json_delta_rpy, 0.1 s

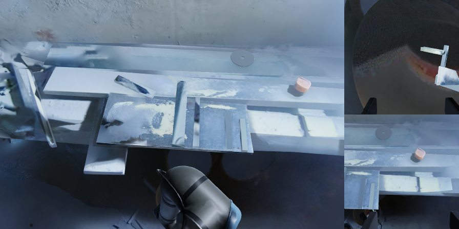R 379 -360 421, 47 -1 -88, -1 -100 1, 88. L 345 -8 -526, 43 37 -82, -63 -53 -57, 86. Camera 73 -2 762, 53 4 -85, 5 -100 -2

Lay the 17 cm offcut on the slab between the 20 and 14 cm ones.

{"left": {"position": {"x": 1.5, "y": -2.7, "z": 3.6}}}
